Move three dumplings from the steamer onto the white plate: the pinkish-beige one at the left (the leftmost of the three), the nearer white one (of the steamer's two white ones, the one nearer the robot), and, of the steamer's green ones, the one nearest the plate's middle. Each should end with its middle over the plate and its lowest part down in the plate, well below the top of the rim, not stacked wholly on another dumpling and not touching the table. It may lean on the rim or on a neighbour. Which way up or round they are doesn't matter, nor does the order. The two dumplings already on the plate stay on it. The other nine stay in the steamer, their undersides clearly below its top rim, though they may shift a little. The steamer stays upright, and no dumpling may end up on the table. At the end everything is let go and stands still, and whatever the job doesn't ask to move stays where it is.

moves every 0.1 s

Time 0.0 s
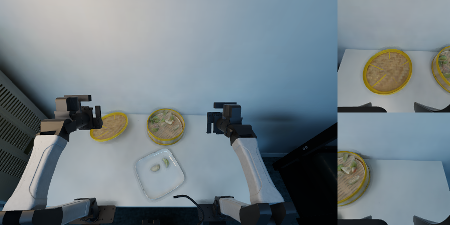C551 R566663356500569572600498502073 L417653353498567574600499503074

R490506507496504503475
R479511513491508507475
R470519519487512509486
R467531518482516509508
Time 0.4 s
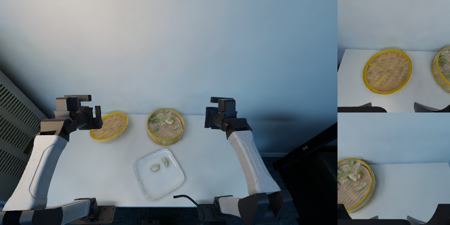C551 R561661361497569573600505499050 L417653353498567574600499503074

R477534508481516506500
R479534506481518505500
R478532506482520504500
R479529506484519502500
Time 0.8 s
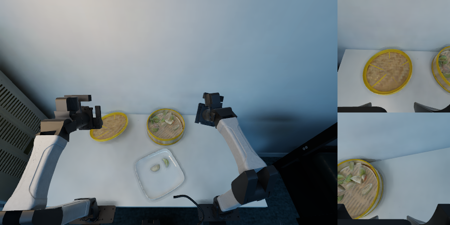C551 R550668369501578562598513483049 L417653353498567574600499503074

R477533507485520501500
R478536506485521500500
R480534506486521500500
R478535507488521499500
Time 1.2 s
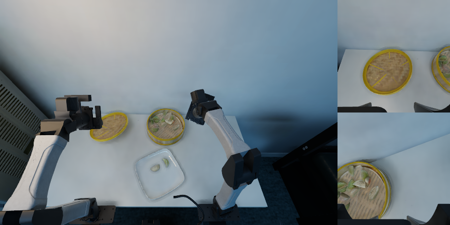C551 R541673374506583556594515469049 L417653353498567574600499503074

R478536508488523498500
R480534507490522497500
R478536508491522497500
R479538507492523496500
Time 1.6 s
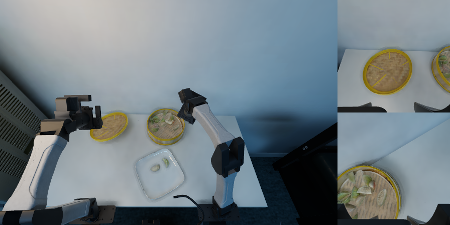C551 R530680380514586550585515450049 L417653353498567574600499503074

R481536507493522495500
R483536506495521495500
R487534503496519495500
R491531501496517495500
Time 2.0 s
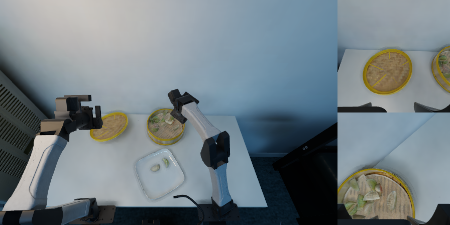C551 R522687385522586547575517436049 L417653353498567574600499503074

R493528501496515494500
R496526499496512494500
R498525496496510494500
R500525493495508494500
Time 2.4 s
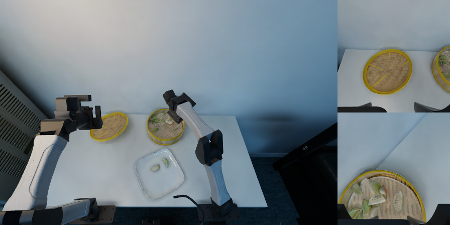C551 R518689388526585547567519428049 L417653353498567574600499503074

R500524495495507494500
R499524496495506494500
R499525495495506494500
R500526494495505494500
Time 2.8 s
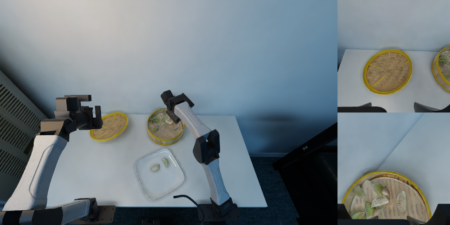C551 R516690390528584547563520425049 L417653353498567574600499503074

R501525493495504494500
R503523492494503494500
R504521492494502494500
R504520492494502493500
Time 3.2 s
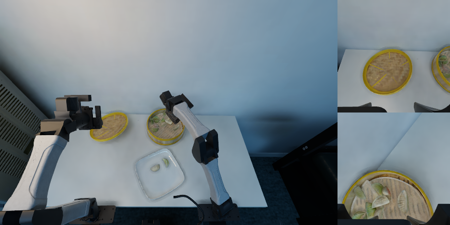C551 R516691390529584546561521424049 L417653353498567574600499503074

R504520491494501493500
R504520491494501493500
R504519491494500494500
R504513493495500496500
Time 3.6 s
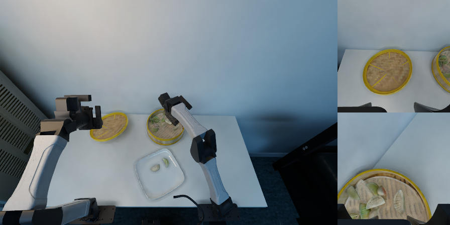C551 R516695388533584543562515423049 L417653353498567574600499503074

R504506496498500498500
R502501499
hold
hold
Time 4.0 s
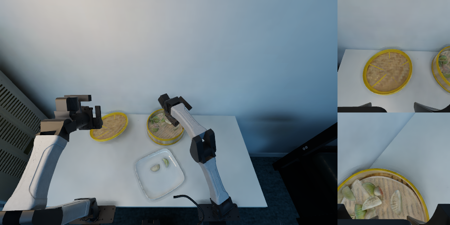C551 R517696388535584542562513423049 L417653353498567574600499503074

hold
hold
R500498501
R499497502
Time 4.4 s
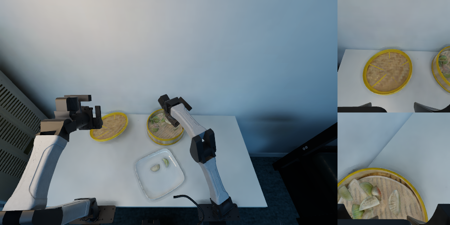C551 R517698387536584540562511422049 L417653353498567574600499503074

R499495503
R498493504
R498493504
R498493503
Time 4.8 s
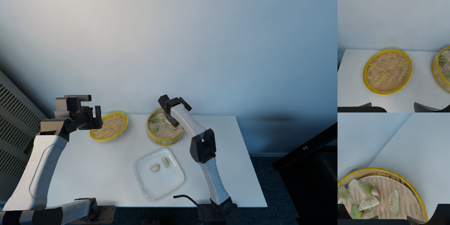C551 R517698387535584541562511422049 L417653353498567574600499503074

R499494503
R499494502
R500494501
R499494500
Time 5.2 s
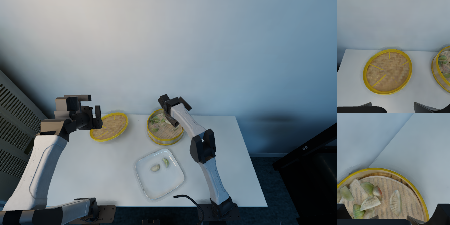C551 R517698388535584541562512422049 L417653353498567574600499503074

R500495500
R499495500
R500497500
hold
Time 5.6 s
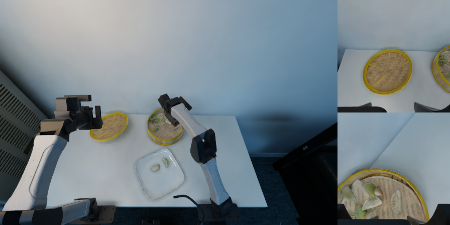C551 R517696388534584542562513423049 L417653353498567574600499503074

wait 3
R503510503498501500500
R507519506496501500500
R509531508494501499500
R511544511491501499500
R509555509489500498500
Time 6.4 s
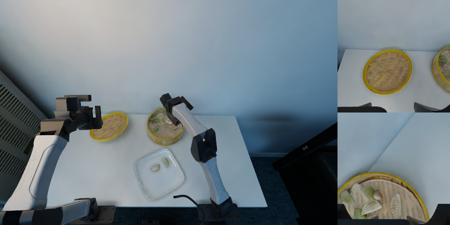C551 R519699390535584541560513421049 L417653353498567574600499503074

R505563506488499497500
R502559500488498497500
R499551499490498497500
R499541500493498498500
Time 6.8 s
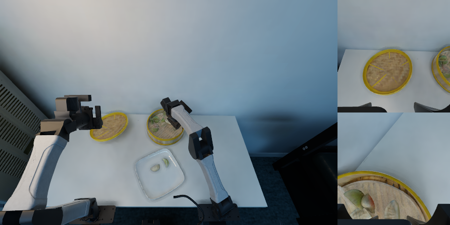C551 R520711390537586534561505421049 L417653353498567574600499503074

R499535502494498498500
R499529501495498499500
R500528500495499499500
R501526498494499499500
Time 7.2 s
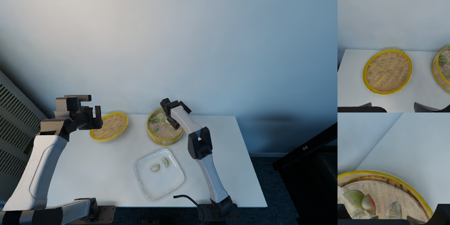C551 R520712391537586534561505421049 L417653353498567574600499503074

R501525497494499498500
R501526497494499498495
R501525497494499498495
R502523495494499498490
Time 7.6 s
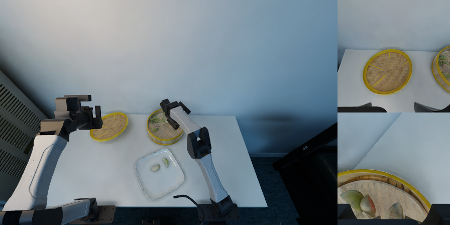C551 R519716392538587532561503421042 L417653353498567574600499503074

R502515496495499499490
R502505497498500500490
R500503501500500501490
R500503500500501500495
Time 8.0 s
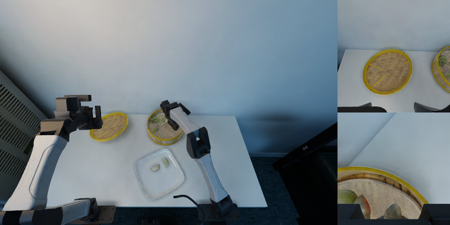C551 R520718391538587530562500422030 L417653353498567574600499503074

R500503501500501500490
R500503500500501500490
R500503500500500500495
R500503500500500500490
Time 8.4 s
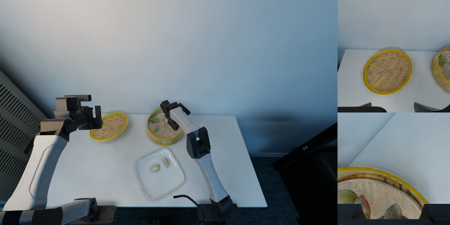C551 R520718391538587530562500422028 L417653353498567574600499503074

R500503500500500500495
R500503500500500500495
R500493500501500501495
R500484500503500502505
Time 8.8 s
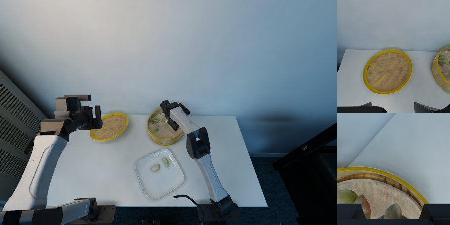C551 R520718391538587530562500422028 L417653353498567574600499503074

R500467500505500503500
R500451499508500504500
R499437496509500505500
R497425492511499505500
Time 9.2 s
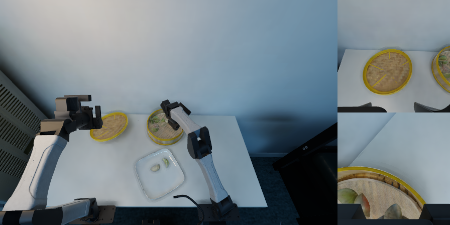C551 R520714390537588532562502422028 L417653353498567574600499503074

R495425493512498505500
R495434489510498504500
R497452491507499503500
R497467492504499501500
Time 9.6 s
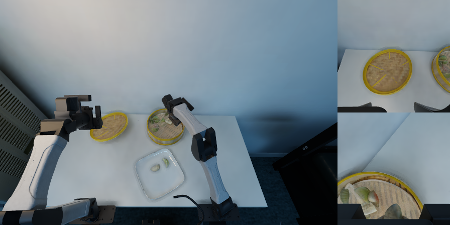C551 R520702390533586538562510422028 L417653353498567574600499503074

R496475492503499501500
R497476492503499501500
R496476492503499501500
R496475493503499501500
R496474494504499501500
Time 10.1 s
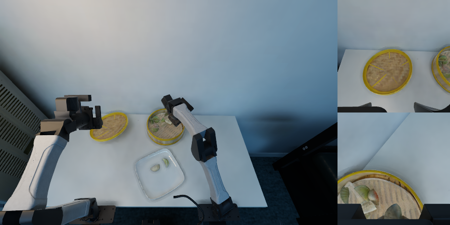C551 R519701389533586538562511423028 L417653353498567574600499503074

R499476495503499501500
R502484496
R504496497
R504507498498500498500
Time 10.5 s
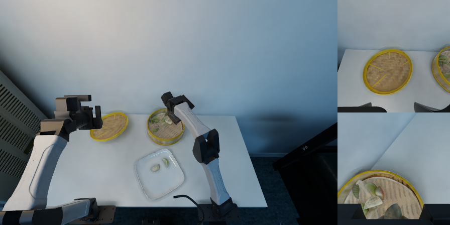C551 R518693388530585542563515424028 L417653353498567574600499503074

R504509499498500498500
R503509500
R502507501
R502505502
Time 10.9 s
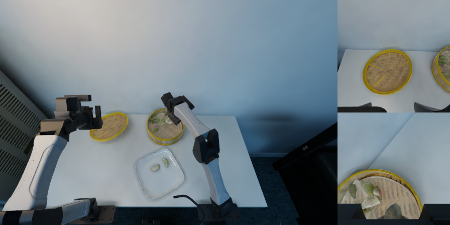C551 R519695387531586541563514423028 L417653353498567574600499503074

R501504502
R501504502
R500503502
R500503502
R500502503
R500502503
R500502503
R499502502
R499503502
R499503502
R500503502
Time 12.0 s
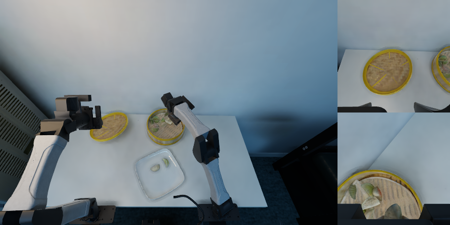C551 R519695387531585541563514423028 L417653353498567574600499503074

R500503501
R500503500
R500502500
hold
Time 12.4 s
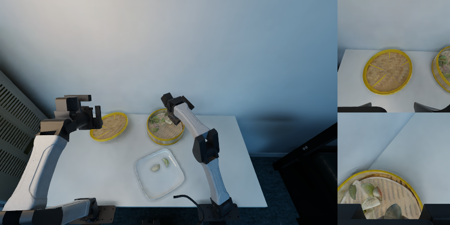C551 R519695388532585541563514423028 L417653353498567574600499503074

hold
hold
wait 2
R499496491499499500500
R498493482499497500500
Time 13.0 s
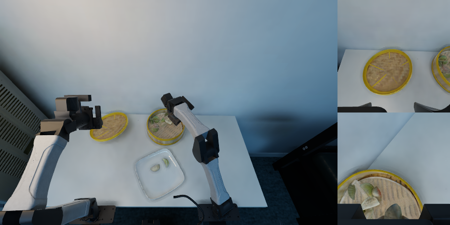C551 R519697387532586540563512423028 L417653353498567574600499503074

R497488469500495500500
R494475460503493501500
R489460469508493504500
R485454473511492507500
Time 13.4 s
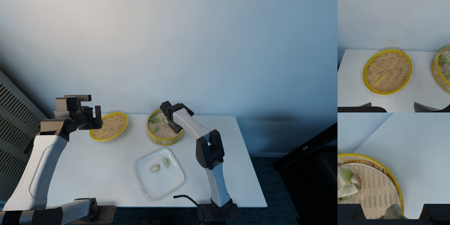C551 R520699374533587536568504427028 L417653353498567574600499503074

R487460473511492507500
R491471464508492506500
R490478460507490505500
R488480460508489506500
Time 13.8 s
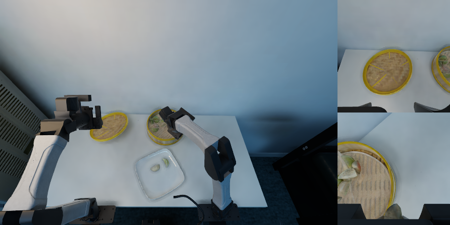C551 R519696361529586542574508433028 L417653353498567574600499503074

R487481461508489507500
R487483462509489507500
R487486463508489508500
R488490462508488507500
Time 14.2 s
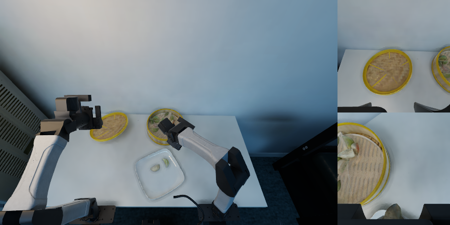C551 R517696346522585547582511443028 L417653353498567574600499503074

R488493463507487507500
R487495463507487508500
R487496463507487508500
R487497463507486509500
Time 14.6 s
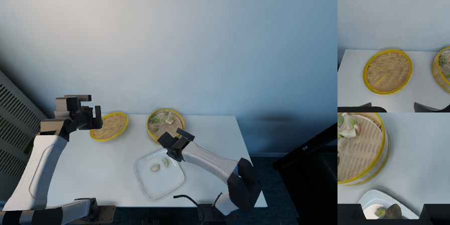C551 R516699333513585552589513456029 L417653353498567574600499503074

R487498462507485509500
R487499463507485510500
R487506467504485507500
R487514471502486505500
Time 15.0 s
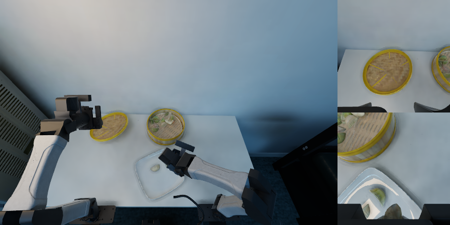C551 R515704320502583555594517471029 L417653353498567574600499503074

R488516477501489504500
R490522484498492500500
R490527491496495496500
R490529497494497493500
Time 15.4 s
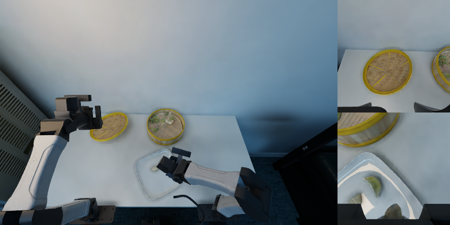C551 R514714315504585552597509478029 L417653353498567574600499503074

R493530497493498492500
R491517499496498496500
R486507502498499500500
R483497504500499503500
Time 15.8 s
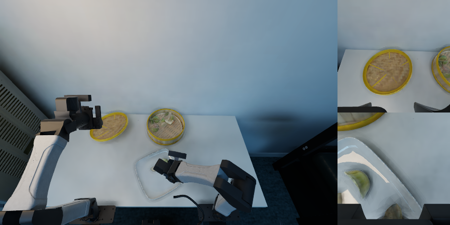C551 R516722313513587547598497478029 L417653353498567574600499503074

R485496503500499504500
R486496502500500505516
R486496502501500506516
R486496502501500505511
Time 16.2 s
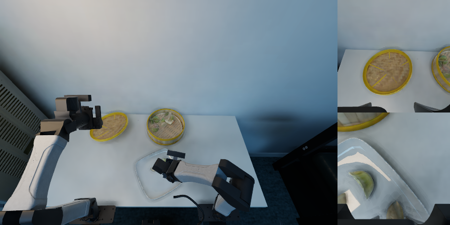C551 R514722314512587548598498479046 L417653353498567574600499503074

R491496500500500503500
R491496500500500503500
R492496500500500503500
R493496500499501503500
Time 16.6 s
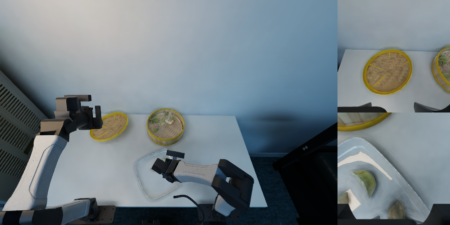C551 R514722314511587548598498480044 L417653353498567574600499503074

R495497500
R497484500502501507500
R499472500506500511500
R499453505508496515500
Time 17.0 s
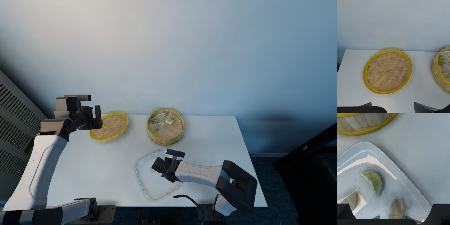C551 R511719314507587549598504479044 L417653353498567574600499503074

R501442509508493516500
R501454519504491508500
R503470528500490499500
R500478534498489494500
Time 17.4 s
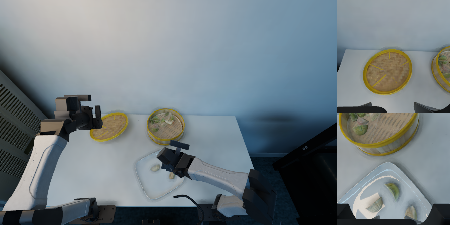C551 R507700323489582556596523486044 L417653353498567574600499503074

R503489522497490492500
R504496521496488490500
R505501523494487488500
R504500533494486488500
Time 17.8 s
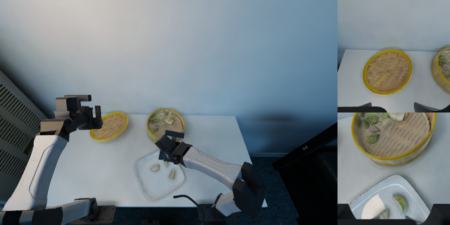C551 R503697333487583554598519494044 L417653353498567574600499503074

R505500526495489490500
R505499524496487491500
R504500524496485490500
R502500533496484490500
